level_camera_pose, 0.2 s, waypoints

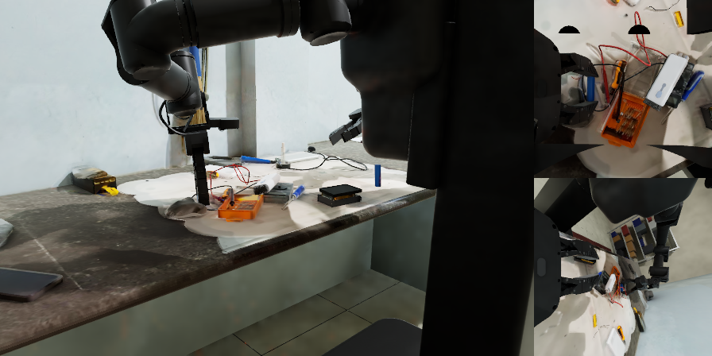R 202 210 1243, -63 30 -71, -64 32 70, 39. L -162 339 1080, 7 100 1, 22 0 -98, 61. Camera 351, 0 25 97, 100 0 0
R550553561437530429436532570039 L459585520507600501522500402061

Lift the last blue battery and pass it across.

R541551560440526424434537565040 L459585520507600501522500402020
